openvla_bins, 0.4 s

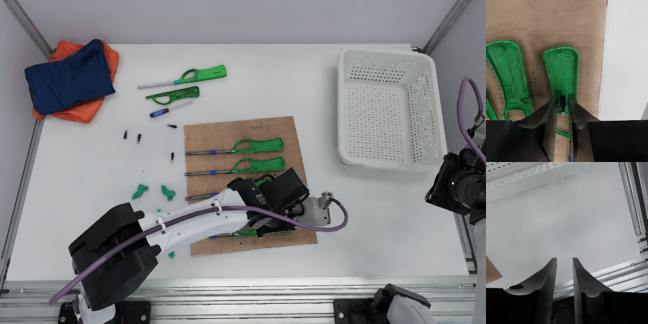R 399 70 721, 18 -7 98, 92 36 -15, 20. L 65 152 841, 40 34 85, 5 92 -39, 6. Camera 870, 1 -39 -92

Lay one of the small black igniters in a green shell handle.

128 128 128 128 128 128 52 128 128 129 128 128 128 0
